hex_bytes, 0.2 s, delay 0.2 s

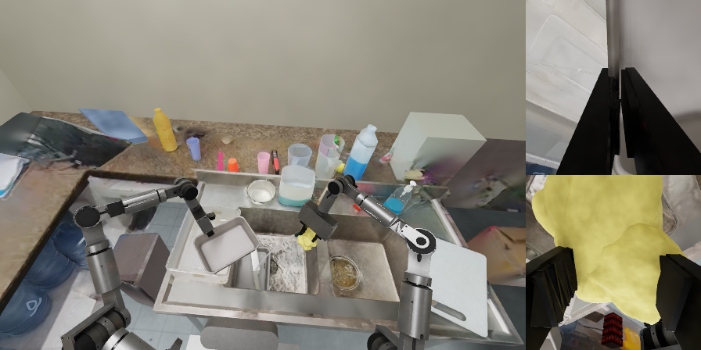R 205 885 477, -19 97 -12, 68 4 -73, 47. L -214 914 515, 22 97 -11, 52 -21 -82, 4. Camera 1123, 1 73 69, 100 -2 0

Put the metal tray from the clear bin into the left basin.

800800800800800800E8986E9DA89B84D8A6556FFF
